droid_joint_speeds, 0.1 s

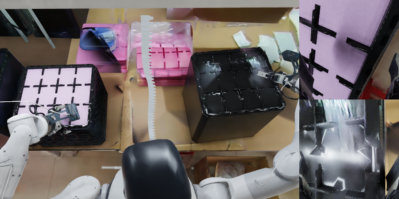R joints 67 -41 -87 -52 70 -25 66, 521 -536 339, 67 34 -67, 7 -92 -39, 114. L joints 42 34 -61 -123 -3 -56 -47, 314 374 316, 47 -20 -86, -86 -32 -39, 109. Camera -5 -4 1216, 42 1 -91, 0 -100 -1

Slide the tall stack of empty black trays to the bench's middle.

[0.03, 0.00, -0.01, -0.04, 0.00, 0.00, 0.00, 0.15, 0.24, 0.20, -0.27, 0.21, -0.37, -0.07, -0.04, 0.15]
